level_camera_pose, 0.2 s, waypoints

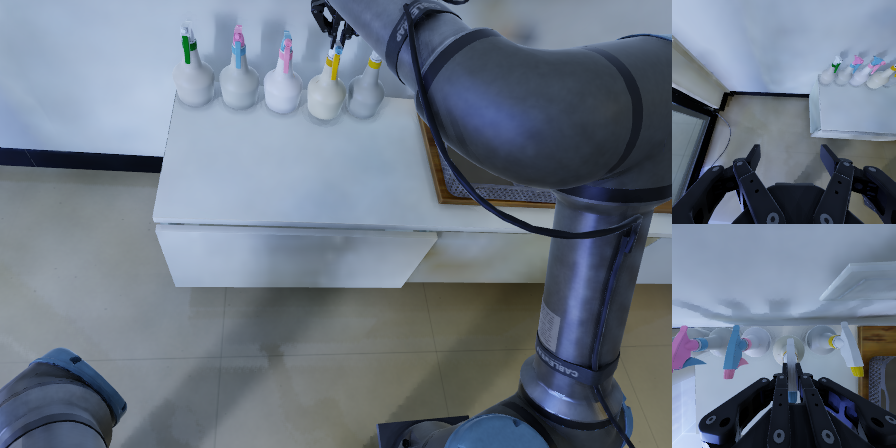R 94 525 782, -2 99 16, 100 1 7, 14. L -426 316 320, -7 88 48, 99 1 13, 88. Camera 734, 14 83 53, 99 -17 0
R523631446498599516600501507014 L393579330493588548599501513088

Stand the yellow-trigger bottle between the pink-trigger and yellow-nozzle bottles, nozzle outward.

R523634452499599516600500507000
